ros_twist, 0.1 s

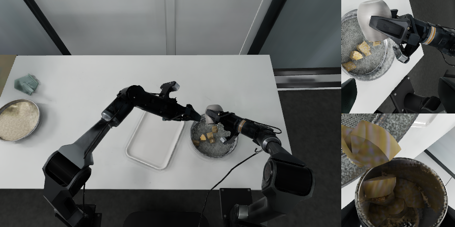R 389 -215 117, 60 67 -44, -23 67 71, 75. L 315 -95 245, -5 -77 -63, -32 -59 75, 93. Camera 22 -47 926, 41 2 -91, 1 -100 -1

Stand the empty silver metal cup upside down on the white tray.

right_twist: {linear: {x: -0.022, y: 0.024, z: 0.000}, angular: {x: -0.22, y: -0.28, z: 0.30}}
right_gripper: {position: 0.033}
left_twist: {linear: {x: 0.000, y: 0.000, z: 0.000}, angular: {x: 0.00, y: 0.00, z: 0.00}}
left_gripper: {position: 0.094}
